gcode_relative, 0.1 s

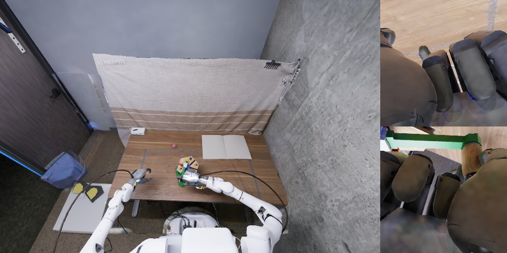R 427 118 190, 6 55 -83, -63 -62 -46, 23, tips -12 -152 234, -10 -179 234, 4 -138 136, 28 -137 128, 36 -151 114. L 493 368 141, 17 -34 -92, 97 24 9, 37, tips -57 145 222, -54 189 223, -24 140 124, -1 144 121, 16 150 113. Camera -42 73 1317, 67 -2 -74, -2 -100 1

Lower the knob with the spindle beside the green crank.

T1 G91 G1 X0.4 Y-14.2 Z-1.8 A0.0 B0.0 C0.0 S0.0
T2 G91 G1 X0.0 Y0.0 Z0.0 A0.0 B0.0 C0.0 S39.5
